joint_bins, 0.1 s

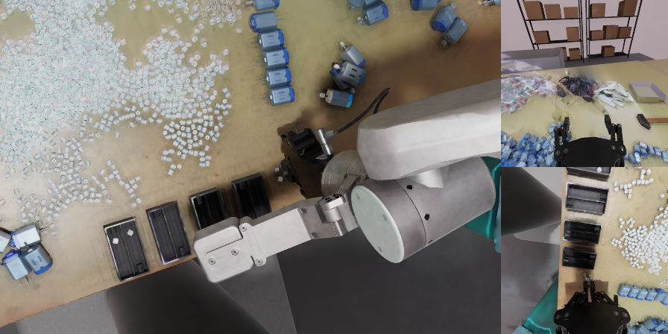R joints 96 35 -129 -129 66 59 2, 213 -136 31, -1 -1 -100, 99 14 -1, 5. L joints -11 16 -1 -116 -18 52 0, 570 232 254, 96 -13 -26, -14 -99 -1, 70. Camera 346 94 694, -16 -26 -95, -27 -91 30

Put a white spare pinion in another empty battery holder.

131 121 126 129 133 124 125 0 128 128 128 128 128 128 128 255
